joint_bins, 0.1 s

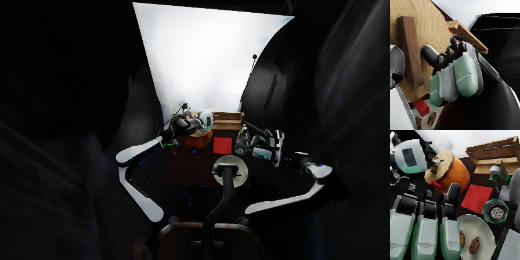R joints -62 -27 57 -46 74 -125, 424 -254 248, 77 2 -64, 15 -98 14, 72, tips 43 120 71, 46 23 77, 22 76 6, 35 73 -11, 48 73 -25. L joints 5 -77 73 -1 24 118, 546 45 165, 20 22 -95, 42 -90 -12, 25, tips 31 -96 72, 31 -44 75, 20 -73 13, 36 -71 1, 49 -73 -16. Camera -149 27 1256, 51 2 -86, 2 -100 -2

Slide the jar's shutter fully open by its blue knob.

128 128 128 128 128 128 204 128 128 128 128 128 128 128 128 128 128 128 128 128 128 128 128 128 128 128 128 128 82 128 128 128 128 128 128 128 128 128 128 128 128 128 128 128
